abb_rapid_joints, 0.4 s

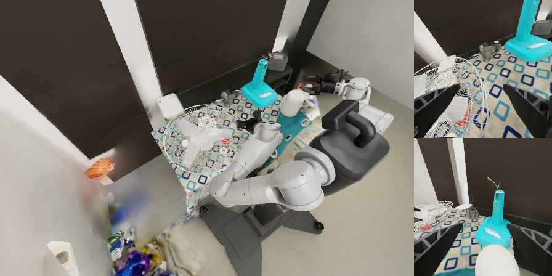R joints -99 -75 151 -118 1 39 82, 350 -403 254, 89 38 -26, 39 -92 -2, 82. L joints 50 -57 -19 -128 -82 41 75, 406 -18 157, 76 -27 -59, -45 -88 -18, 82. Camera 15 542 996, 43 -33 -84, -61 -79 0
T_ROB_R: MoveAbsJ [-98.6,-75.0,150.8,-118.5,1.4,38.6,82.3], vmax, fine, tool0;
T_ROB_R: g_MoveTo 82.4;
T_ROB_L: MoveAbsJ [50.1,-57.1,-19.3,-128.2,-81.5,40.7,75.2], vmax, fine, tool0;
T_ROB_L: g_MoveTo 82.4;

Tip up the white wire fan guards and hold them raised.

T_ROB_L: MoveAbsJ [49.4,-56.9,-17.6,-128.2,-82.9,40.8,77.6], vmax, fine, tool0;
